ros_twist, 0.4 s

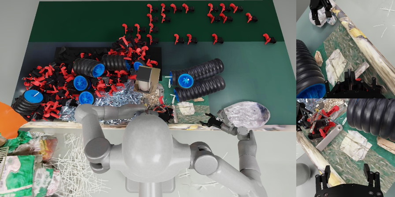R 244 -386 131, 48 68 -56, 75 -65 -15, 71. L 256 -157 105, 0 -86 -50, -75 33 -57, 5. Camera 31 0 1281, 30 2 -95, 1 -100 -1

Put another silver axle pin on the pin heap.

right_twist: {linear: {x: 0.000, y: 0.000, z: 0.000}, angular: {x: 0.00, y: 0.00, z: 0.00}}
right_gripper: {position: 0.071}
left_twist: {linear: {x: 0.027, y: -0.047, z: 0.124}, angular: {x: 0.00, y: 0.00, z: 0.00}}
left_gripper: {position: 0.000}
